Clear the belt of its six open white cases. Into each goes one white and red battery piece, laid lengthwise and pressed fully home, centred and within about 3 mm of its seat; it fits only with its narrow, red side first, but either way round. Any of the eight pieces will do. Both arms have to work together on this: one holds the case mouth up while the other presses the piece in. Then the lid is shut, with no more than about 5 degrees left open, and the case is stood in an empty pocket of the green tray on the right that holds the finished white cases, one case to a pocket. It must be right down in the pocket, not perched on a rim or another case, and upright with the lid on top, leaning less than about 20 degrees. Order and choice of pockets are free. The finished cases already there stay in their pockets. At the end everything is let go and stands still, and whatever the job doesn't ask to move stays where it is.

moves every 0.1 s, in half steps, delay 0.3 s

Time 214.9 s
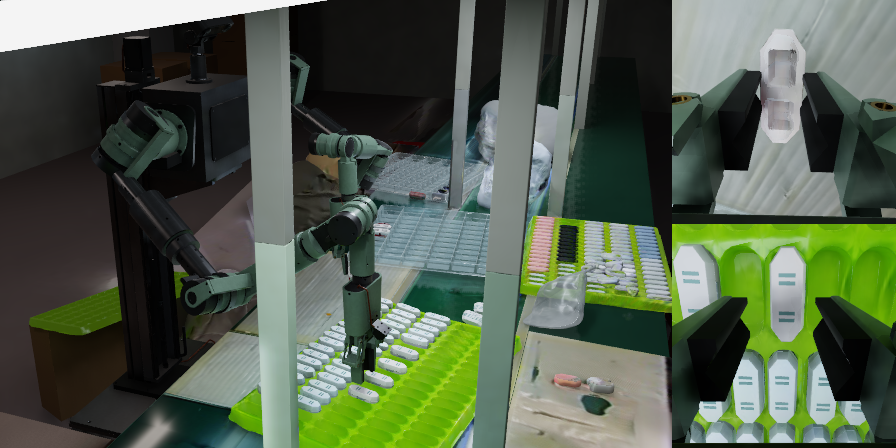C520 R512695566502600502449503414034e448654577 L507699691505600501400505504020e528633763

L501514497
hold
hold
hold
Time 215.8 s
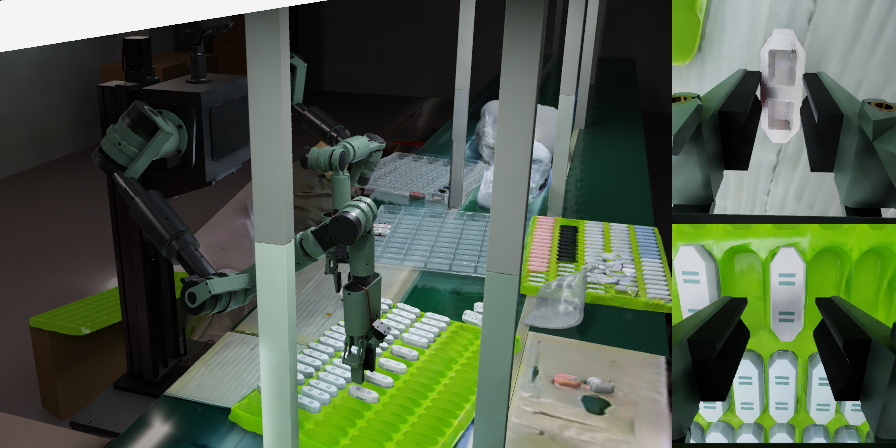C520 R512695566502600502449503414034e448654577 L504704681504600499402504518020e524627755

L500500500501500502516e510482501
L503498501500500500512
hold
hold
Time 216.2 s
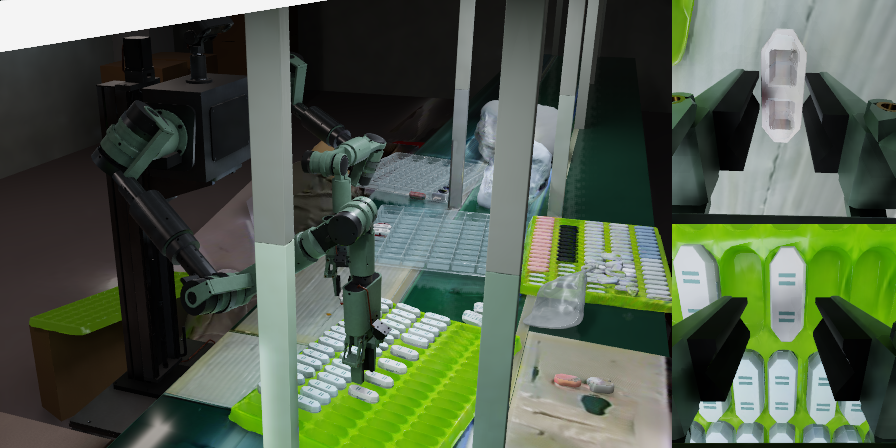C520 R512695566502600502449503414034e448654577 L504706681503600499402503518028e524627755

hold
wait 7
R497498528500498500540 L499490498499500498510
R496498555500494500540 L497478499499500498510
R494498595500490500531 L514464500496492498491
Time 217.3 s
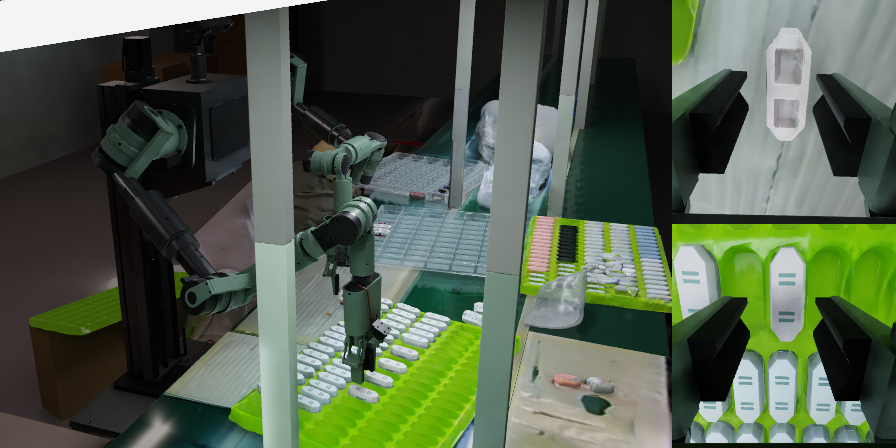C520 R512695566502600502449503414034e448655579 L504706681503600499402503518035e525626755

R492498625498490501512 L531452499492486496491
R491500643498486501500 L577464500482468491491e550478543
R491500650500486500500 L616478502472450487491e561492570
R491500653500486500500 L639488504468444488491
